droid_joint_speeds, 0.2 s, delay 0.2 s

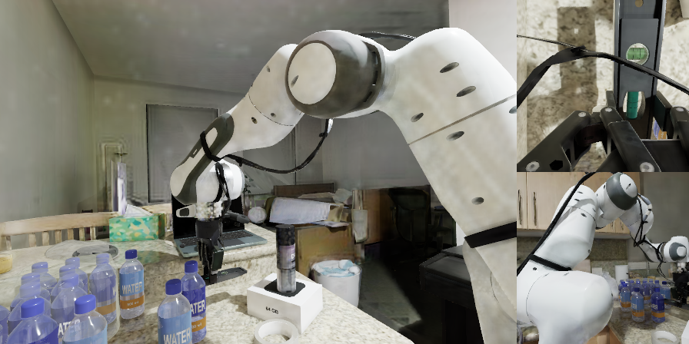R joints 23 24 -26 -104 14 125 -87, 641 -4 98, 0 1 -100, -98 20 0, 38. Camera 34 399 386, 71 -71 1, -71 -71 -3

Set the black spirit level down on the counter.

[-0.05, 0.10, 0.06, -0.01, 0.04, 0.12, -0.03, 0.69]
